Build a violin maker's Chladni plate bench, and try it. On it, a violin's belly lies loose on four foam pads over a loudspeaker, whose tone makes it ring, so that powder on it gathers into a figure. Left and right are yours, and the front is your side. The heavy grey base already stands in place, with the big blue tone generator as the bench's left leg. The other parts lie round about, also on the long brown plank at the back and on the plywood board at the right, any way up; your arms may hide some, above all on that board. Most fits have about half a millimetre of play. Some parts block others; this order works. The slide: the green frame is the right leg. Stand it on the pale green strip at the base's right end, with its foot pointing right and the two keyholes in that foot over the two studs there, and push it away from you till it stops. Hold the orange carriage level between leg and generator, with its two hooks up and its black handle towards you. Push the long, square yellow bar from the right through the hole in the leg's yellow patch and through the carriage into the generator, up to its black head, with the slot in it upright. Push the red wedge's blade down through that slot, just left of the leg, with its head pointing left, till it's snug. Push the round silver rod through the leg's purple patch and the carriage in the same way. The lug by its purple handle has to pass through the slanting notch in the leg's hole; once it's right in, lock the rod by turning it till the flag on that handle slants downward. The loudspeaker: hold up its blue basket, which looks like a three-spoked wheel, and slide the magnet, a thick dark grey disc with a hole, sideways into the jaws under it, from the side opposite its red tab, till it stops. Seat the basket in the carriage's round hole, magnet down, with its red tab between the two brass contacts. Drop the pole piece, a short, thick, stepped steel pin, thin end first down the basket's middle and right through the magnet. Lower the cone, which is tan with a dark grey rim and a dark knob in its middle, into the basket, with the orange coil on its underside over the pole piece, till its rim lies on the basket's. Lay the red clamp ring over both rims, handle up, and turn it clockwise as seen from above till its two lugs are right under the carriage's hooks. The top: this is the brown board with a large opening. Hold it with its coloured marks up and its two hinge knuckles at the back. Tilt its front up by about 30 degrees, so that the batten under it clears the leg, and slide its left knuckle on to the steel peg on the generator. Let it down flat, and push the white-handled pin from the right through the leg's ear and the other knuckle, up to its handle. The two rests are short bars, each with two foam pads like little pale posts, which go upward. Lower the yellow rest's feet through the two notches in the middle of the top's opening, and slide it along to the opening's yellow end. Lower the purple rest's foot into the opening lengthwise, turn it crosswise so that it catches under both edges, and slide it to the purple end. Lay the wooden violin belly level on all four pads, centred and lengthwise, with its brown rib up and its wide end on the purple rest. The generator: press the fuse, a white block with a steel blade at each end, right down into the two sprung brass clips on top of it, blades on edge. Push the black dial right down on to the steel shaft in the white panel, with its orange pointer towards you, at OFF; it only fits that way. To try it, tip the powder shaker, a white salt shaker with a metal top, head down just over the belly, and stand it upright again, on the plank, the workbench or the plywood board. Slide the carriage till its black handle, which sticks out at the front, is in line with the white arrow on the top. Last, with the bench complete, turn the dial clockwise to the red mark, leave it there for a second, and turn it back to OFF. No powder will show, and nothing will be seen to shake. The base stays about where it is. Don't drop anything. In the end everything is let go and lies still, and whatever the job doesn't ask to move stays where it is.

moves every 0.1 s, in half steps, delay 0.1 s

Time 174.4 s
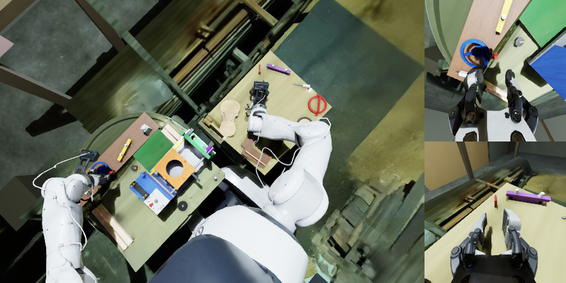C585 R562772361508522597600497493033e590691271 L376744236502599514600499491044e406651162

R506502535
R503506535
R505504536
R504502531
R502500524
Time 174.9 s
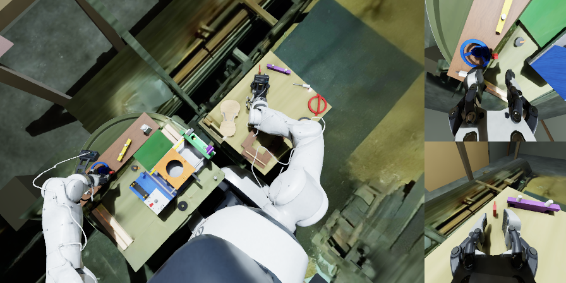C585 R563774369508521597600497493033e585694272 L376744236502599514600499491044e406651162

R503500520
R502500517
R502500514
R502498514
R502500514
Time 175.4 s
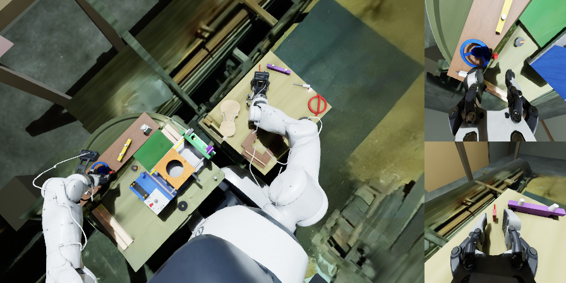C585 R563774372508521597600497492033e582695273 L376744236502599514600499491044e406651162

R502500514
R500498510502498501467
R501498506502498501467
R503498502501500498480
R500498503500502500493
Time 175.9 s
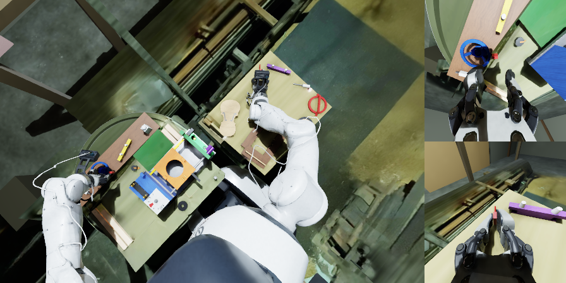C585 R563774374507520598600497493008e581695273 L376744236502599514600499491044e406651162

R500498503500500500493
R500498503500500500493
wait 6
R497468500
R494436501
R468446503494492508493
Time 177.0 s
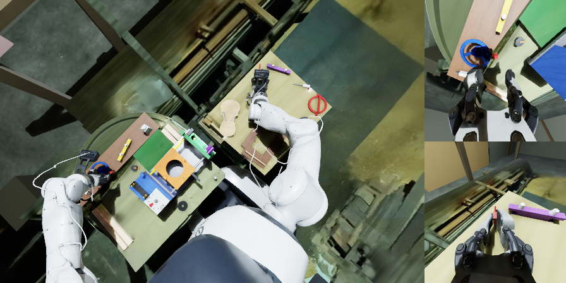C585 R563770374508521597600496493008e583693274 L376744236502599514600499491044e406651162

R437474500488488513493
R430486497486488515493
R428486498489488514493
R428488498488486513493
R424492497486486515493
